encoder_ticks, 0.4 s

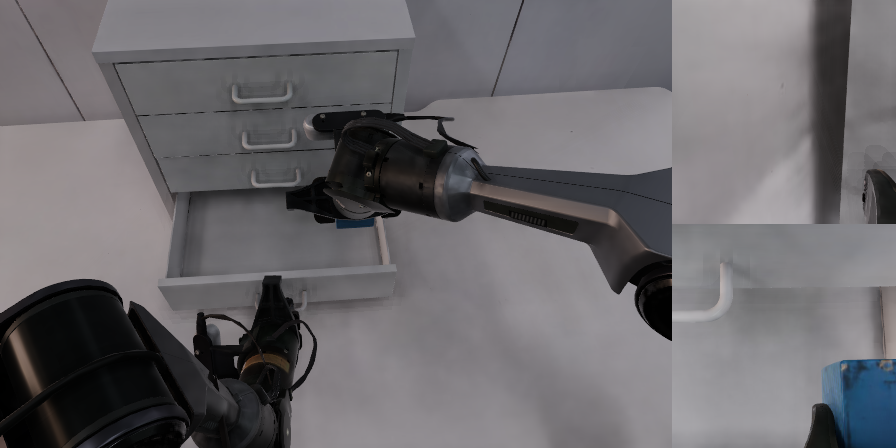R joints 46 116 -89 -34 53 66, 391 -35 157, 48 -5 -88, -5 -100 3, 50. L joints -60 121 -35 -55 -53 -85, 299 72 58, 82 -13 -56, 56 -5 83, 6. Camera 4 38 678, 56 -7 -82, -13 -99 0
2577,3369,1040,1662,2646,2804,50,1365,3428,1655,1423,1444,1085,6

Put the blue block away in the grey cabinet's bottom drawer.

2577,3369,1040,1662,2646,2804,9,1304,3414,1691,1370,1419,1063,6
